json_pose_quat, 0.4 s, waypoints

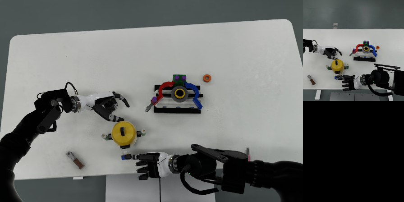R 246 107 82, 37 93 -1, 0 -1 -100, 29, tips -42 125 188, -45 173 205, -49 122 152, -69 128 142, -89 134 133. L 399 118 69, -34 -92 -18, 87 -23 -44, 58, tips 37 85 198, 40 174 210, 44 111 155, 65 115 148, 87 119 142. Camera 158 27 959, 30 0 -95, 0 -100 0
{"right": {"position": [0.246, 0.107, 0.082], "rotation": [0.692, -0.697, 0.133, -0.134], "gripper": 0.029, "thumb": [-0.042, 0.125, 0.188], "index": [-0.045, 0.173, 0.205], "middle": [-0.049, 0.122, 0.152], "ring": [-0.069, 0.128, 0.142], "little": [-0.089, 0.134, 0.133]}, "left": {"position": [0.399, 0.118, 0.069], "rotation": [0.238, 0.513, 0.572, -0.594], "gripper": 0.058, "thumb": [0.037, 0.085, 0.198], "index": [0.040, 0.174, 0.210], "middle": [0.044, 0.111, 0.155], "ring": [0.065, 0.115, 0.148], "little": [0.087, 0.119, 0.142]}}

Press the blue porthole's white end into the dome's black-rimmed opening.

{"right": {"position": [0.254, 0.108, 0.079], "rotation": [0.693, -0.695, 0.136, -0.136], "gripper": 0.000, "middle": [-0.049, 0.122, 0.151]}, "left": {"rotation": [0.237, 0.513, 0.572, -0.594], "gripper": 0.063, "index": [0.040, 0.173, 0.210]}}
